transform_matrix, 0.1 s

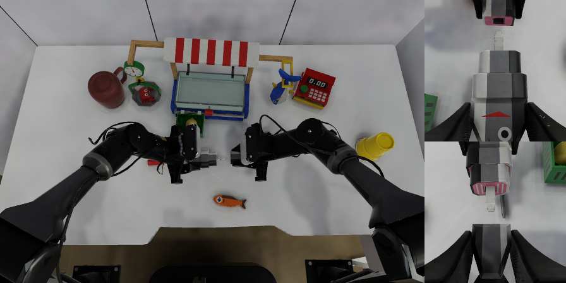R 310 -69 61, 0 67 -74, 100 1 1, 32. L 308 43 61, 2 -56 -83, -100 -2 -1, 46. Camera 127 2 757, 31 -1 -95, -2 -100 0
right matrix: -0.012 1.000 -0.001 0.310 0.738 0.009 0.675 -0.069 0.675 0.007 -0.738 0.061; gripper: 0.032
left matrix: 0.011 -1.000 0.024 0.308 -0.827 -0.023 -0.562 0.043 0.562 -0.014 -0.827 0.061; gripper: 0.046

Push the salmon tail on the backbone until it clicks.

right matrix: -0.003 1.000 -0.007 0.309 0.738 0.007 0.675 -0.069 0.675 -0.003 -0.738 0.061; gripper: 0.026
left matrix: 0.010 -1.000 0.022 0.307 -0.830 -0.021 -0.558 0.043 0.558 -0.012 -0.830 0.059; gripper: 0.035
